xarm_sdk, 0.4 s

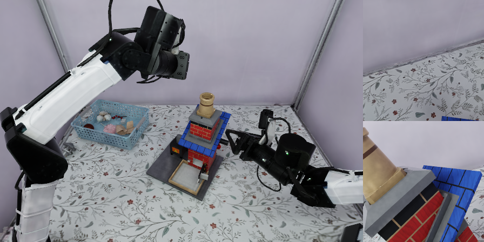R 288 -139 232, 84 53 -6, 43 -74 -52, 61. L 391 32 408, 83 -33 -45, -37 -93 1, 19. Camera -184 17 678, 77 1 -64, 1 -100 -1
right.set_servo_cartesian([288.4, -138.7, 232.0, -97.1, -58.5, -51.6])
right.set_gripper_position(556)
left.set_servo_cartesian([390.8, 31.8, 407.8, 179.1, -63.2, -20.8])
left.set_gripper_position(168)

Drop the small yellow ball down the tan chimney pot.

right.set_servo_cartesian([288.5, -138.6, 231.9, -97.1, -58.7, -51.6])
right.set_gripper_position(560)
left.set_servo_cartesian([376.0, -25.8, 396.0, 173.4, -70.6, -13.5])
left.set_gripper_position(65)
